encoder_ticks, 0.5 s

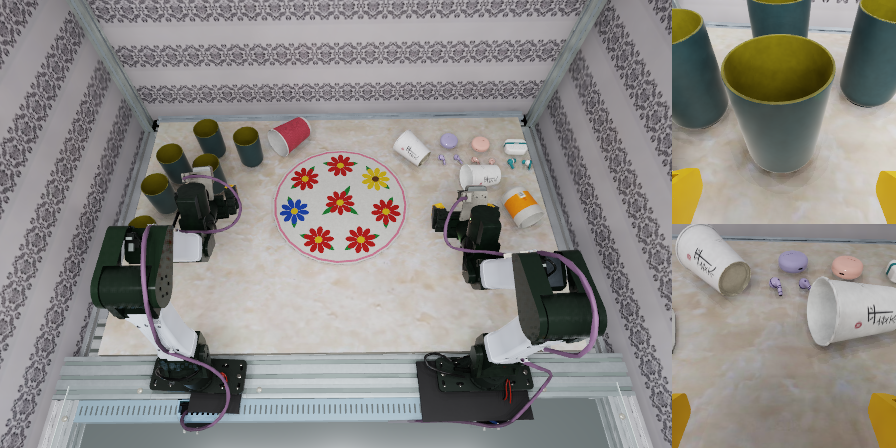R joints 2 88 20 44 5 0, 378 -298 84, 91 -3 -41, -2 -100 4, 93. L joints 3 98 34 39 -6 -2, 433 329 86, 89 12 -43, 13 -99 -3, 88. Camera -162 -1 955, 50 1 -87, 0 -100 -1
2073,3048,2281,2544,2100,2046,93,2084,3159,2433,2490,1978,2022,88

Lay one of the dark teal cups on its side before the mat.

2073,3048,2281,2544,2100,2046,93,2085,3183,2464,2520,1961,2006,87
